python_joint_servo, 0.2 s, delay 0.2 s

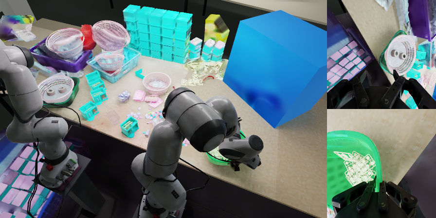R joints -24 10 -16 -147 38 156 -14, 354 -595 66, 19 10 -98, -86 -45 -22, 12. L joints 31 25 49 -110 -46 110 39, 237 838 190, 38 -21 -90, 80 -42 43, 87. Camera -258 -435 1117, 60 25 -76, 38 -92 0
right.servo_j([-0.413, 0.174, -0.288, -2.564, 0.671, 2.729, -0.240])
right.gripper.move(0.012)
left.servo_j([0.542, 0.440, 0.858, -1.921, -0.805, 1.912, 0.689])
left.gripper.move(0.087)

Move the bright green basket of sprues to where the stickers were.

right.servo_j([-0.416, 0.174, -0.285, -2.564, 0.671, 2.730, -0.240])
right.gripper.move(0.000)
left.servo_j([0.527, 0.437, 0.864, -1.931, -0.792, 1.925, 0.676])
left.gripper.move(0.088)
